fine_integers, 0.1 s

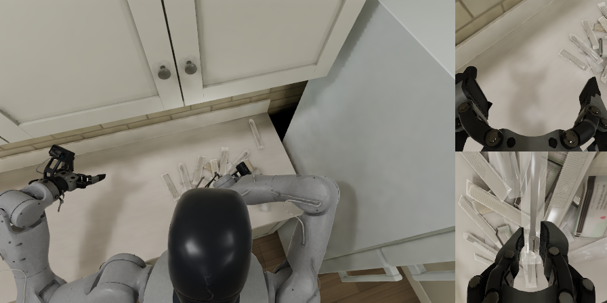R 406 -33 67, 41 4 -91, -70 -62 -35, 20. L 354 460 309, 76 -29 -58, -34 -94 2, 121. Camera 22 -35 1120, 47 0 -88, 5 -100 2
40552,-3264,6706,-25890,12397,-5357,2018,35370,45971,30890,26085,-4520,13389,12060

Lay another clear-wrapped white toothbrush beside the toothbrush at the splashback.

48938,-2633,6002,-24437,11710,-6166,0,35370,45971,30890,26085,-4520,13389,12060
